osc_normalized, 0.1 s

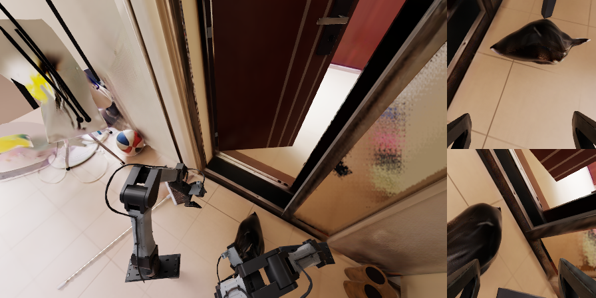R 45 -77 338, 79 -33 -52, 17 -70 70, 68. L 291 127 364, -23 -68 -70, -95 31 1, 85. Camera -91 27 1242, 63 -3 -78, -7 -100 -1

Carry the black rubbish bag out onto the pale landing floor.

[-0.082, 0.036, -0.045, -0.041, 0.027, 0.028, -0.40, 0.000, 0.000, 0.000, 0.000, 0.000, 0.000, -0.75]
